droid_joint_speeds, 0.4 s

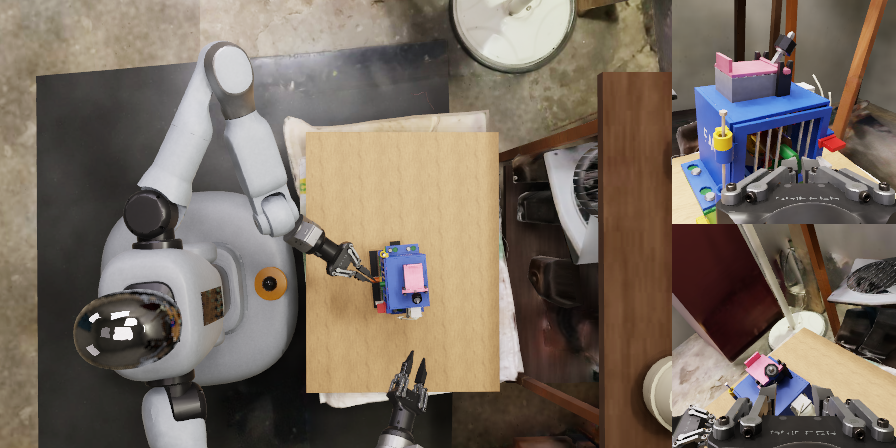R joints 89 31 -127 99 117 -31 -35, 525 -173 403, 38 76 -52, 68 -61 -40, 33. L joints 148 32 -87 -134 -90 -10 -34, 458 -5 234, 71 -62 -34, -62 -77 11, 6. Camera 343 132 1992, 2 1 -100, 99 -12 2

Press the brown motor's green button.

[0.00, 0.00, 0.00, 0.00, 0.00, 0.00, 0.00, 0.67, -0.20, -0.37, 0.02, -0.42, -0.03, 0.21, -0.06, 0.70]
